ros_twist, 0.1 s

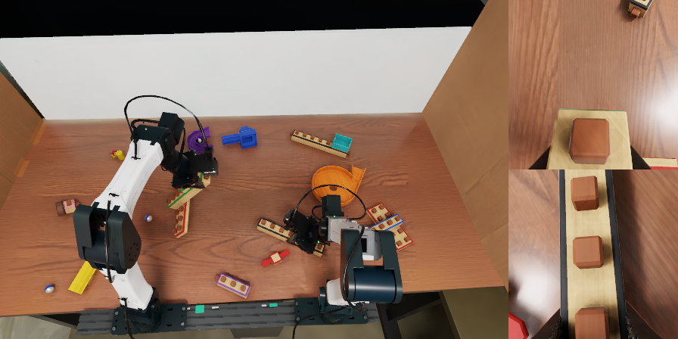R 223 -168 19, 25 57 -78, 89 -46 -5, 32. L 336 105 197, 6 -44 -90, -100 1 -7, 32. Camera -150 -30 964, 56 -2 -83, -4 -100 0

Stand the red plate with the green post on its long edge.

right_twist: {linear: {x: 0.000, y: 0.000, z: 0.000}, angular: {x: 0.00, y: 0.00, z: 0.00}}
right_gripper: {position: 0.000}
left_twist: {linear: {x: 0.041, y: 0.059, z: 0.027}, angular: {x: -0.57, y: 0.06, z: 0.14}}
left_gripper: {position: 0.000}
